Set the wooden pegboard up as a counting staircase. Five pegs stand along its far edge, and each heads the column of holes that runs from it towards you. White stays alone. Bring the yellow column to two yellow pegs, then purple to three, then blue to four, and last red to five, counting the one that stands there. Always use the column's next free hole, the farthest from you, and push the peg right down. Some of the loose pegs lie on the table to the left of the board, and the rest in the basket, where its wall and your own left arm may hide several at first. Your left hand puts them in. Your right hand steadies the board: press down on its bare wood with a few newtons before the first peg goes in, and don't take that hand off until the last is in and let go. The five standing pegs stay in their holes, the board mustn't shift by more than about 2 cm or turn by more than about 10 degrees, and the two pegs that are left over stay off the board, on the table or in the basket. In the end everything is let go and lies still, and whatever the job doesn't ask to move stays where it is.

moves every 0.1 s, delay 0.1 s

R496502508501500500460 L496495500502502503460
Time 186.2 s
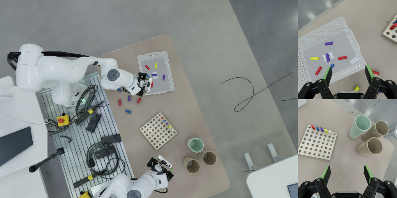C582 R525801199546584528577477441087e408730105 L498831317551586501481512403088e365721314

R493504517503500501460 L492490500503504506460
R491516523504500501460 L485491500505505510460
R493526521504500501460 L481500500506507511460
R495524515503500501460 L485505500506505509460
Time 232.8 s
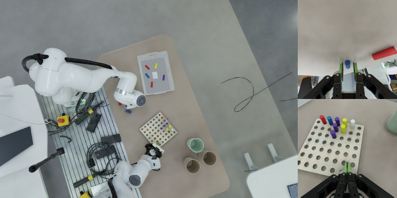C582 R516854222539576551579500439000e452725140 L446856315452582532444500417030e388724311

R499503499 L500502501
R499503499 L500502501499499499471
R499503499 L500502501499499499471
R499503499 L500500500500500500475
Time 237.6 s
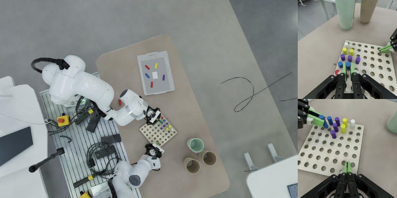C582 R516854222539576551579500439000e452725140 L522845257567557453443500418012e405731305

R499503499 L503502499e501501493
R499503499 Le499500494
R499503499
R499503499
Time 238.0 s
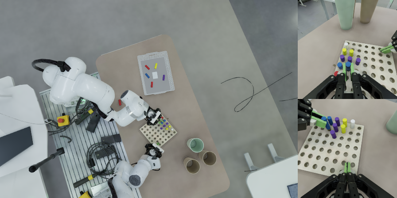C582 R516854222539576551579500439000e452725140 L522846256567557453443500418012e405732304

R499503499
R499503499
R499503499
R499503499
R499503499
R499503499 L500501500
R499503499 L500503500
R499503499 L501506500
R499503499 L501508500
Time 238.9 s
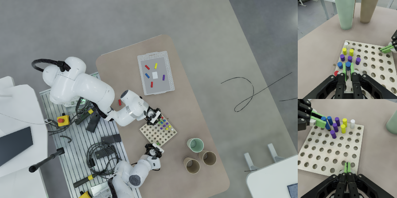C582 R516854222539576551579500439000e452725140 L522846256567557453443500418012e405732304

R499503499 L502507500
R499503499 L502506500
R499503499 L502507500
R499503499 L501508500e502503491
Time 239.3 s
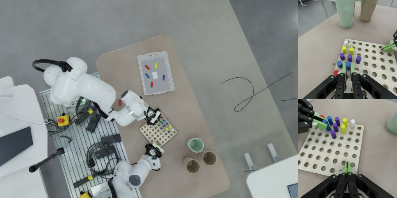C582 R516854222539576551579500439000e452725140 L522849256567557453443500418012e407733303

R499503499 L501507500e501502490
R499503499 L500507499
R499503499 L501506501
R499503499 L501504501
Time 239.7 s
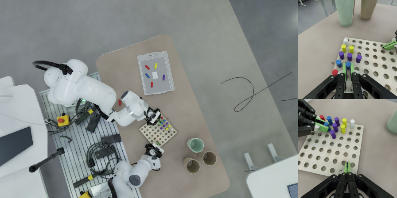C582 R516854222539576551579500439000e452725140 L522851256567557453443500418012e407733301

R499503499 L500500500
R499503499
R499503499
R499503499
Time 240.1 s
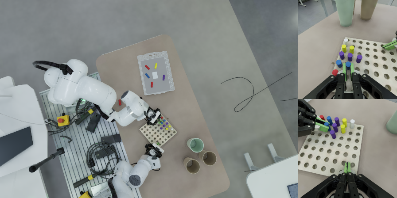C582 R516854222539576551579500439000e452725140 L522851256567557453443500418012e407733301

R499503499
R499503499 L500500500500500500514
R499503499 L500500500500500500506
R499503499 L496495503499500502506
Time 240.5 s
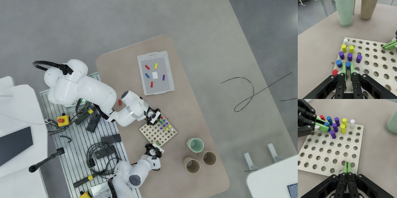C582 R516854222539576551579500439000e452725140 L522851256567557453443500418021e406733302

R499503499 L492489506497500503500
R499503499 L488485508494500509516
R499503499 L487486508491499514516
R499503499 L485491507491500517512
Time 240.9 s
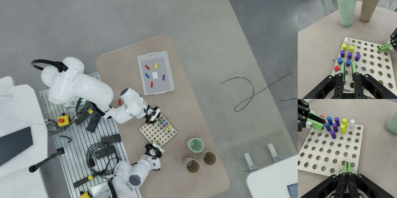C582 R516854222539576551579500439000e452725140 L519846259561561449445486418030e402730304

R499503499 L482494506491501517500
R499503499 L479498505491502518500
R499503499 L479499506491502517500
R499503499 L479501506492503517500
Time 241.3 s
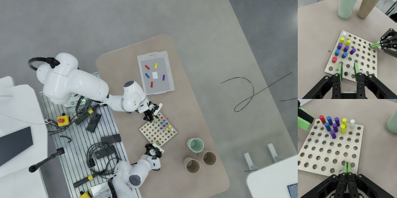C582 R516854222539576551579500439000e452725140 L511844261544566440451461422034e397727308

R499503499 L479502506493504517500
R499503499 L480501506494505518500
R499503499 L480502506495505518500
R499503499 L480502506497506518500
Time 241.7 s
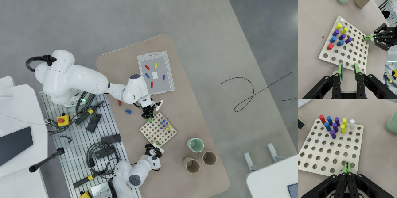C582 R516854222539576551579500439000e452725140 L502845263523569431460442429034e396727311

R499503499 L481502506498507518500
R499503499 L481503506501508517500
R499503499 L482503507504508517500
R499503499 L481503506507507516500
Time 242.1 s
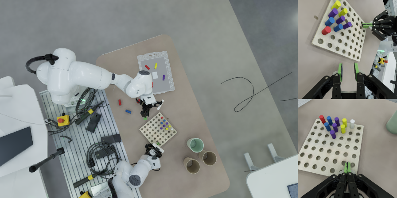C582 R516854222539576551579500439000e452725140 L495846265501572430467434432034e399728312

R499503499 L482503507510508514500
R499503499 L482504507513507512500
R499503499 L482503506514506511500
R499503499 L481503507515505510500
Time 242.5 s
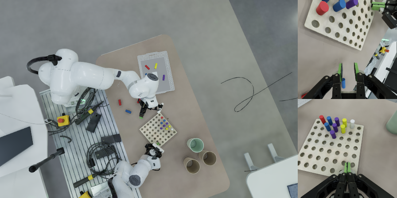C582 R516854222539576551579500439000e452725140 L486847268477581445473441424034e401729311

R499503499 L481503509516505509500
R499503499 L481503508517504508500
R499503499 L481503507518503507500
R499503499 L481502508518502507500
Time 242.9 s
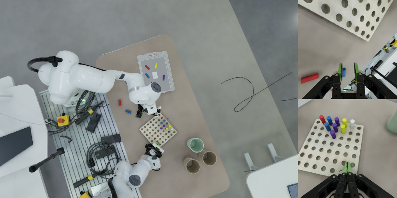C582 R516854222539576551579500439000e452725140 L478849271465588468474458413034e400729309

R499503499 L481501508518502506500
R499503499 L482502508518501506500
R499503499 L484502506516500505500
R499503499 L489502505510500504500
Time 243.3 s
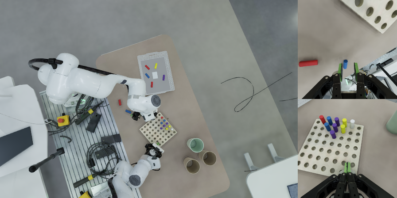C582 R516854222539576551579500439000e452725140 L471850273457590492476480405034e400729306

R499503499 L492503505509500503500
R499503499 L492503505510500503500
R499503499 L492503502510500503500
R499503499 L494502502508499502500
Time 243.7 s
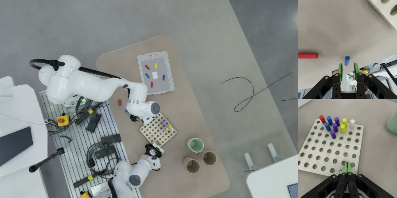C582 R516854222539576551579500439000e452725140 L467851274453588503477492403034e401729305

R499503499 L496505504506499502500
R499503499 L497506502506500502500
R499503499 L498507501505500502500
R499503499 L500503501
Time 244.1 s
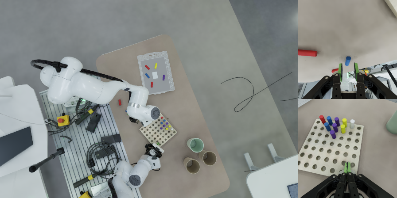C582 R516854222539576551579500439000e452725140 L466853275452587510478499402034e402730303

R499503499 L500500502
R499503499 L499499502
R499503499 L498500501
R499503499 L498500501
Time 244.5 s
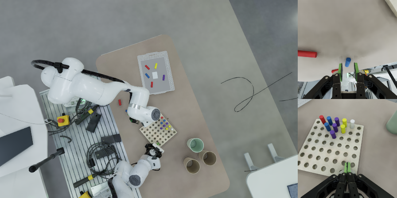C582 R516854222539576551579500439000e452725140 L466853275451587511478500402034e403731303

R499503499 L498500501
R499503499
R499503499
R499503499
R499503499 L498504501500497500500
R499503499 L497509501501495500500
R499503499 L497511500500496500500
R499503499 L499509499
R499503499 L500505499
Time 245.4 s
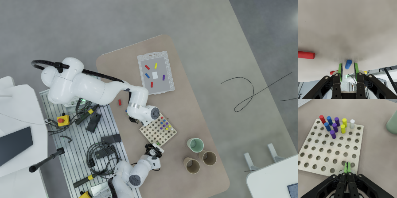C582 R516854222539576551579500439000e452725140 L464856276450586509483500402034e404731303

R499503499 L500503500
R499503499 L500502499500500500467
R499503499 L501502499500500500467
R499503499 L501501499500500500471
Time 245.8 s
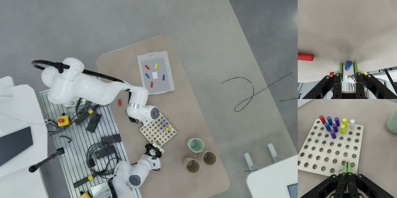C582 R516854222539576551579500439000e452725140 L464857276450586509482500402020e404731303

R499503499 L502500500500500500481
R499503499 L504492499500500498488
R499503499 L505485499501500496488
R499503499 L508480497504499490488
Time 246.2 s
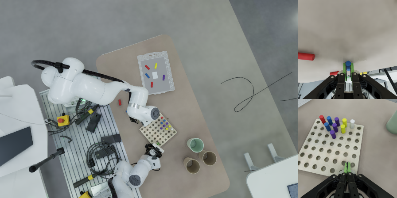C582 R516854222539576551579500439000e452725140 L466854275453588509483501402012e401730303

R499503499 L510482496506499485490
R499503499 L515488492506500482490
R499503499 L517491491506501483490
R499503499 L519493490506501483490
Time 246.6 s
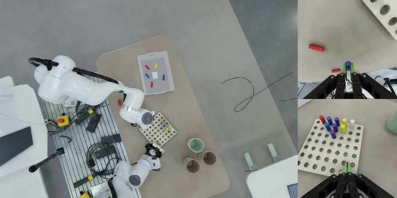C582 R516854222539576551579500439000e452725140 L472847272475595517484514402012e393726304

R499503499 L519493490505501483490
R499503499 L519492490504501482490
R499503499 L519492491504501482490
R499503499 L518491490504502482490
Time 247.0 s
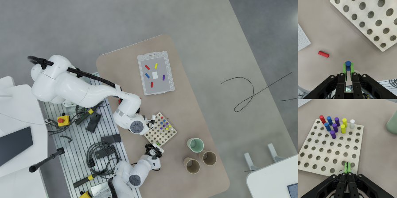C582 R516854222539576551579500439000e452725140 L481843268501597524488524404012e388725304

R499503499 L518490490504503483490
R499503499 L519489491502503482490
R499503499 L519490491501503482490
R499503499 L518491491500503482490
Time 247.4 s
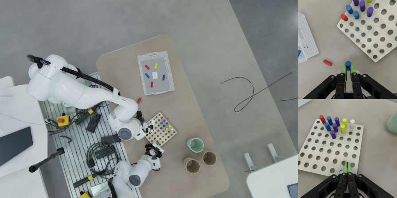C582 R516854222539576551579500439000e452725140 L490839263527592527490530405012e384724305

R499503499 L519491489499503482490
R499503499 L520492488497504482490
R499503499 L520493490496504483490
R499503499 L520495490494503483490
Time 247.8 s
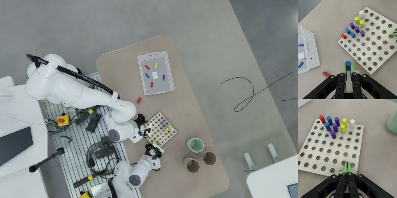C582 R516854222539576551579500439000e452725140 L498835258552583522493529405012e383724305

R499503499 L522496489493503483490
R499503499 L522502489491503484490
R499503499 L523504490490502485490
R499503499 L522509492490502485490
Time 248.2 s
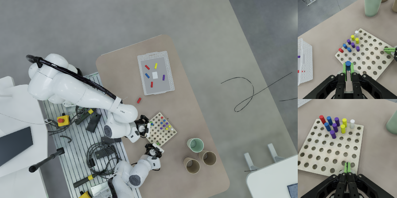C582 R516854222539576551579500439000e452725140 L507834254570570510495519402012e387725305

R499503499 L520513493489502484490
R499503499 L511511496493501491490
R499503499 L510510498493500492490
R499503499 L511508500492500490490
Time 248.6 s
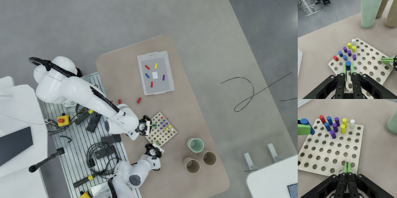C582 R516854222539576551579500439000e452725140 L512838252581559502497508400012e394727302

R499503499 L509511499492501490490
R499503499 L507510498495500495490
R499503499 L506505499498500498490
R499503499 L506505500499500499490
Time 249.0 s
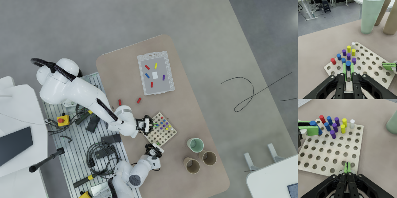C582 R516854222539576551579500439000e452725140 L515842252586551497496501400012e397728301

R499503499 L505507499499500498490
R499503499 L505506498
R499503499 L505506499
R499503499 L505505500
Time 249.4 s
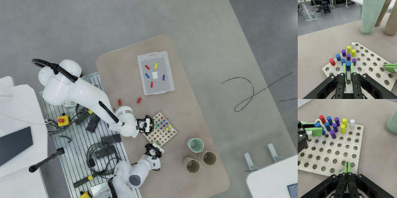C582 R516854222539576551579500439000e452725140 L516845252587550497496501400012e399730300

R499503499 L504503500
R499503499
R499503499
R499503499
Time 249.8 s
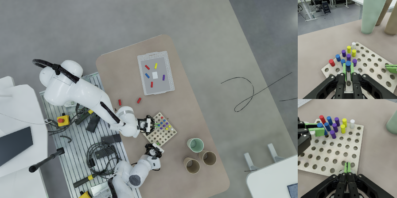C582 R516854222539576551579500439000e452725140 L517846252587550497496500400012e401730300

R499503499
R499503499
R499503499
R499503499
R499503499 L499501500
R499503499 L498503500
R499503499 L498506500
R499503499 L499508500
R499503499 L500506500
R499503499 L500505500
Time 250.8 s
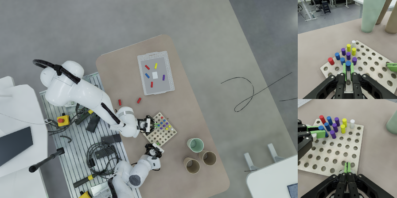C582 R516854222539576551579500439000e452725140 L517848252587550497496501400012e402731299

R499503499 L500505500
R499503499 L500507500
R499503499 L501506500
R499503499 L500505500
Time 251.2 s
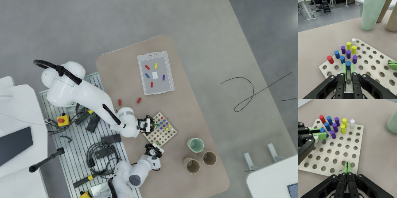C582 R516854222539576551579500439000e452725140 L517850252587550497496501400012e403732299

R499503499 L500506500
R499503499 L499505500
R499503499 L499504500
R499503499 L498504500
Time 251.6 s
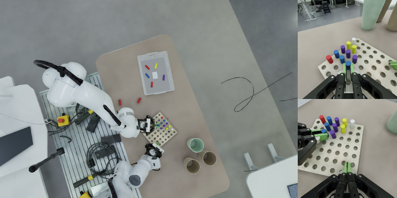C582 R516854222539576551579500439000e452725140 L517851252587549497496500400012e404732298

R499503499 L498504500
R499503499 L498504500
R499503499 L498504500
R499503499 L498504500
R499503499 L498504500
R499503499 L498504500
R499503499 L498502500500500501514
R499503499 L498501500500500501506
R499503499 L491495501501500503506
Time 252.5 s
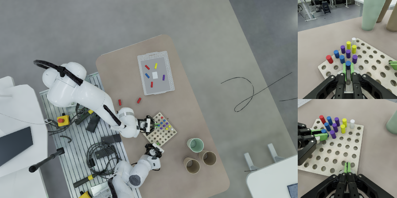C582 R516854222539576551579500439000e452725140 L517852252586550497496500400020e403731299

R499503499 L487487501503501503500
R499503499 L482473510508502506511
R499503499 L482467520512503509511
R499503499 L487462534513503512508
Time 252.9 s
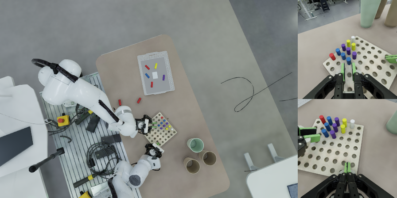C582 R516854222539576551579500439000e452725140 L511844255582557500492511401029e395728302

R499503499 L492465540511503512500
R499503499 L495480528507502508500
R499503499 L495489523506501506500
R499503499 L495492525507501506500
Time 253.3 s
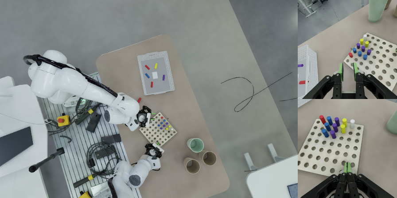C582 R516854222539576551579500439000e452725140 L508834268574567505487522403029e384723310

R499503499 L496487535507501508500
R499503499 L497488524504502505500
R499503499 L495495521504502506500
R499503499 L495498526506501508500
